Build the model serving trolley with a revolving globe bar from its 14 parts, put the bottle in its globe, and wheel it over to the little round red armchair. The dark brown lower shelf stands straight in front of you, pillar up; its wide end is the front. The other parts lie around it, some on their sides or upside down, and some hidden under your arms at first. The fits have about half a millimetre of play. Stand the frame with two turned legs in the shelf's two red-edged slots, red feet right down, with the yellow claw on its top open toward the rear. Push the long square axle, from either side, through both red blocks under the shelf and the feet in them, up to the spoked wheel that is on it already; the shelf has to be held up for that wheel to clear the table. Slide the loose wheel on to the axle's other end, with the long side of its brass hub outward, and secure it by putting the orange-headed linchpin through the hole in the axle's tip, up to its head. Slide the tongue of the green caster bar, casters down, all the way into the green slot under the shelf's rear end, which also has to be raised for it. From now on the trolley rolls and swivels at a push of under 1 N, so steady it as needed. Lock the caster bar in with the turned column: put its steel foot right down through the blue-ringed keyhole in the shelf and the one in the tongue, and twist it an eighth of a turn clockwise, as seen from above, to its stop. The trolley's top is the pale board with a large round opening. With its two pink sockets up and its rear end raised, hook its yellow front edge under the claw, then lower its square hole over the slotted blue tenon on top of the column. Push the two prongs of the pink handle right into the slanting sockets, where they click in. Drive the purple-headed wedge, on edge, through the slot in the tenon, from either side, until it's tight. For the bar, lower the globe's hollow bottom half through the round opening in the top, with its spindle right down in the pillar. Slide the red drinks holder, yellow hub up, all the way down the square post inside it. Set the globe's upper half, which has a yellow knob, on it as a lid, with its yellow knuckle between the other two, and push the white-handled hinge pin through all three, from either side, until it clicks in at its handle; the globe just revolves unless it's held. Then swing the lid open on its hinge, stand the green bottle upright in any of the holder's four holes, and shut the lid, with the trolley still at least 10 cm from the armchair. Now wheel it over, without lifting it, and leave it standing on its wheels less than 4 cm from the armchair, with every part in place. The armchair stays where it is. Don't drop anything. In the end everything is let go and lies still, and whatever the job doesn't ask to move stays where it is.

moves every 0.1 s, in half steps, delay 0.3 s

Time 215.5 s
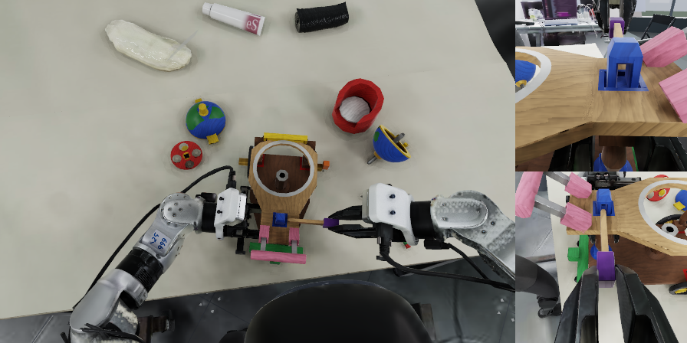C568 R526640287415552508510500600012e594615248 L514648288600499493493501400022e451634253

R492502503
R492504503
R490504501
R488504501
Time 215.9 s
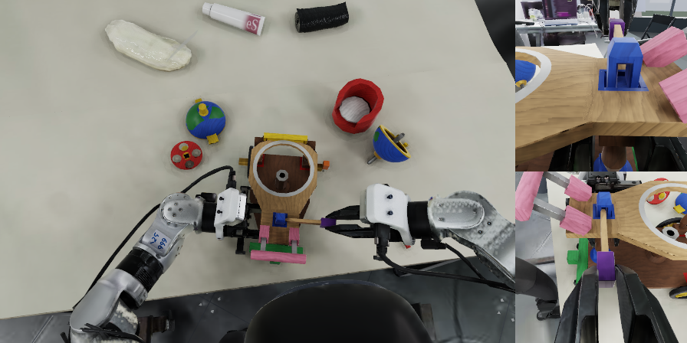C568 R525640287415551509509499600012e594616249 L514648288600499493493501400022e451634253

R486502500
R486504500
R486504500
R486502500
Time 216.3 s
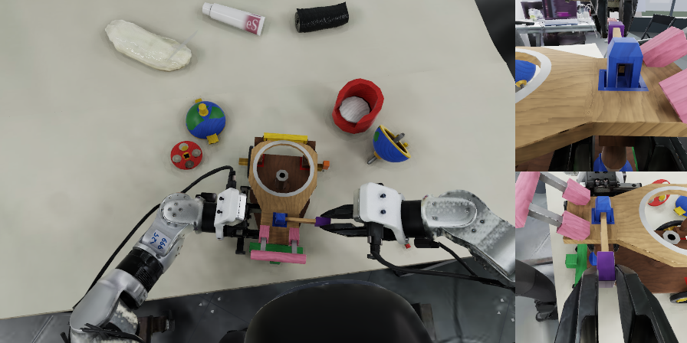C568 R523641287415551509509499600012e593617251 L514648288600499493493501400022e451634253

R484502500
R484502500
R486504500
R486502500
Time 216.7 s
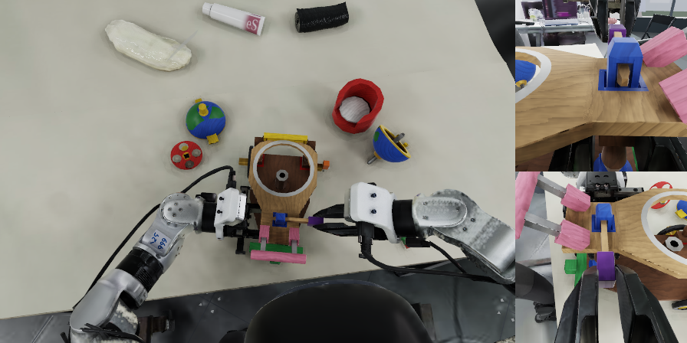C568 R520641288415552509509498600012e592619253 L514648288600499493493501400022e451634253

R486502500
R486502500
R488502501
R486500500
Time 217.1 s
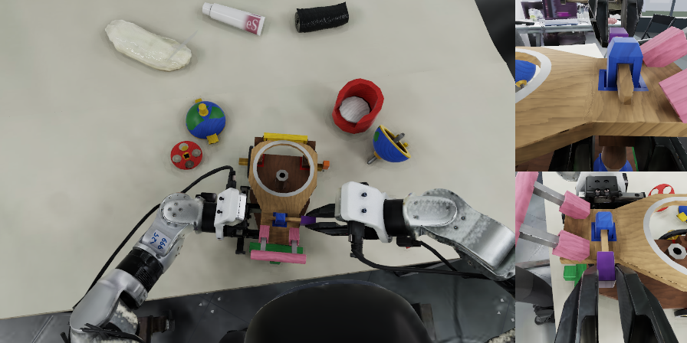C568 R518641288415552509509499600012e591620255 L514648288600499493493501400022e451634253

R484500500 L504500498
R500500500 L506500497
R500500500500500500490 L509500495
L509500495
